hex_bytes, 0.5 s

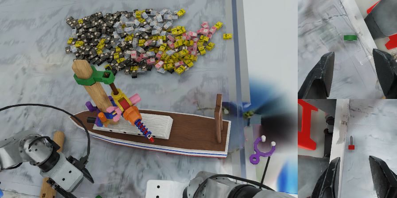R -93 685 179, -51 86 6, 11 -1 99, 34. L -307 675 233, 38 87 -30, -61 -1 -79, 45. Camera 717, -17 81 56, 98 21 0

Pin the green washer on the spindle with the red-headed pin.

7F97F987B7F180281F91F8008008008008008006F6
